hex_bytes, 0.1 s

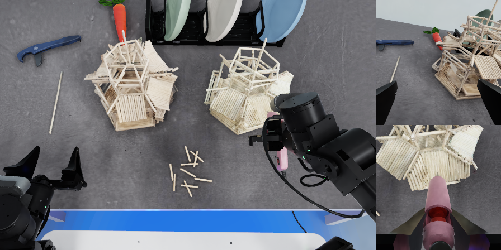R 206 656 272, -6 83 55, 100 2 9, 25. L -272 701 232, 15 21 97, 97 -22 -10, 91. Camera 848, 2 92 39, 100 -2 0

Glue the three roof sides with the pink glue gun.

8077EB89A8157FB7F4FFF800800800800800800011
